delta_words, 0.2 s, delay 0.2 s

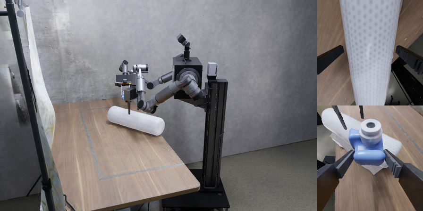R -253 649 2025, 7 62 -78, -100 0 -9, 48. L -174 706 1831, -5 100 5, 56 -1 83, 92. Base. Head 0 46. Camera 841, 0 34 94, 100 0 0

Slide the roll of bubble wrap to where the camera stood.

R close 42 L right 1 down 6 near 1 tipaway 0 open 1 B500500500
